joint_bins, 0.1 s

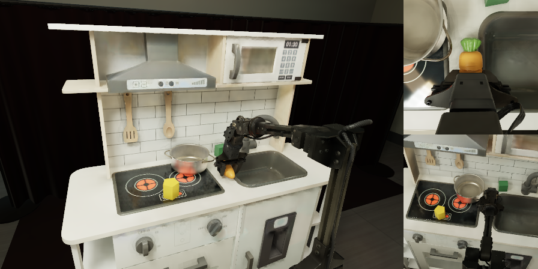R joints 0 5 12 -2 59 2, 344 -1 25, 25 -1 -97, -2 -100 0, 36. Camera -206 335 403, 84 -38 -39, -39 -92 4

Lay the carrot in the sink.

119 126 131 130 124 119 123
